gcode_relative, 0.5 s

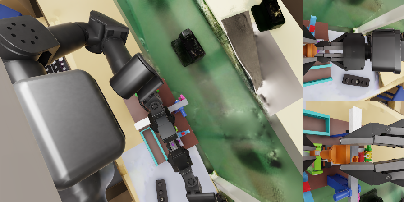R 250 -139 181, 10 73 -67, 100 -6 7, 9. L 248 -102 261, 3 -64 -76, -99 6 -9, 23. Camera 192 -67 973, 8 16 -98, 88 -48 0

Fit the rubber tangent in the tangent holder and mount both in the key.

T1 G91 G1 X-0.3 Y0.4 Z2.6 A0.0 B0.0 C0.0 S0.0
T2 G91 G1 X0.0 Y0.0 Z0.0 A0.0 B0.0 C0.0 S10.8
